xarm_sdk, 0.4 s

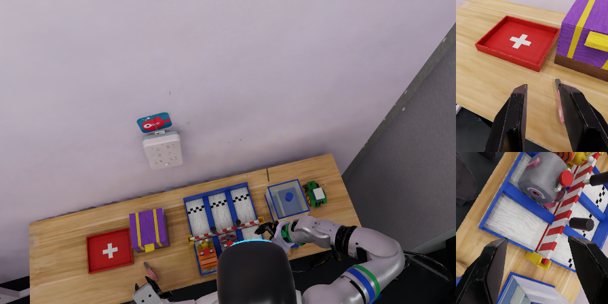R 216 -65 110, 8 54 -84, 63 62 46, 54. L 121 270 78, 74 53 -41, 58 -81 0, 27. Camera -32 31 1159, 44 -1 -90, -5 -100 -1
right.set_servo_cartesian([215.7, -65.5, 110.3, 151.0, -17.0, 143.6])
right.set_gripper_position(570)
left.set_servo_cartesian([121.4, 270.3, 77.8, 179.7, -65.9, 35.7])
left.set_gripper_position(286)

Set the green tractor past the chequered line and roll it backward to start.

right.set_servo_cartesian([226.1, -93.0, 113.7, 147.9, -28.2, 127.7])
right.set_gripper_position(562)
left.set_servo_cartesian([121.3, 270.2, 77.8, 179.8, -65.9, 35.6])
left.set_gripper_position(283)
